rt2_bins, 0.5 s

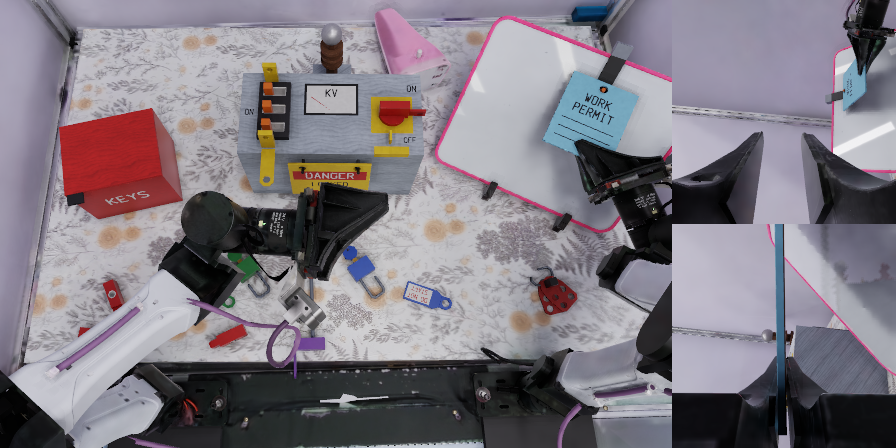R 365 -374 199, 96 27 8, 10 -7 -99, 4. L 221 -30 336, -12 -99 10, -2 -10 -99, 26. Camera 22 27 893, 31 -1 -95, -3 -100 0

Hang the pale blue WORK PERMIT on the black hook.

0 128 128 127 128 128 128 255 128 128 128 128 128 128 180
